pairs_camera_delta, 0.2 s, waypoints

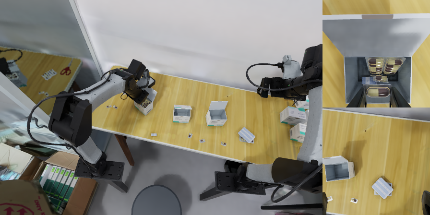R 413 -58 685, 0 5 100, 100 9 0, 98. L -96 -46 900, 20 25 95, 75 59 -31, 25. Camera 862, 2 -51 -86

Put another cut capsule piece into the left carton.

R: position x=+0 y=+0 z=+0 | L: position x=+6 y=-8 z=-5 rotation rx=+1.4 ry=+1.8 rz=+0.0 grip=-2
